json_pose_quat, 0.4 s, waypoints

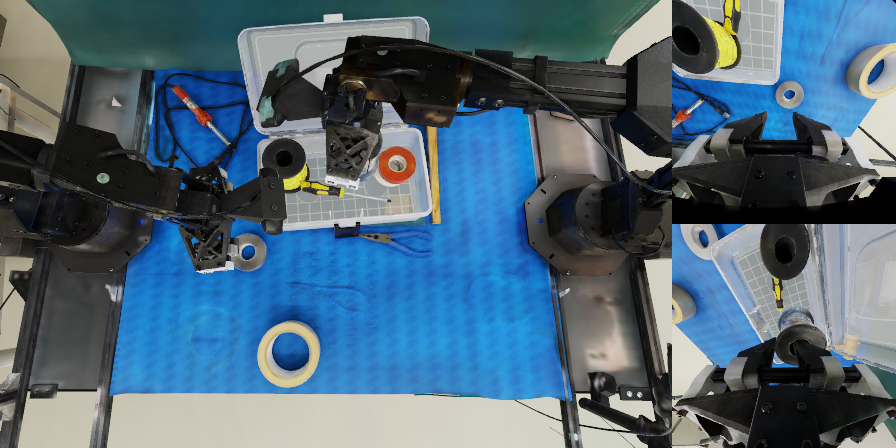R 77 -17 173, -2 -3 -100, 97 -23 -1, 26. L -33 189 121, -1 -3 -100, -99 -14 2, 41. Camera -138 10 678, 20 0 -98, 1 -100 0
{"right": {"position": [0.077, -0.017, 0.173], "rotation": [0.005, 0.783, 0.622, -0.016], "gripper": 0.026}, "left": {"position": [-0.033, 0.189, 0.121], "rotation": [0.016, 0.756, -0.654, 0.007], "gripper": 0.041}}

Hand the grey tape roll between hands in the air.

{"right": {"position": [0.077, -0.008, 0.173], "rotation": [-0.006, 0.781, 0.625, 0.002], "gripper": 0.000}, "left": {"position": [-0.036, 0.186, 0.081], "rotation": [0.009, 0.757, -0.653, 0.002], "gripper": 0.040}}
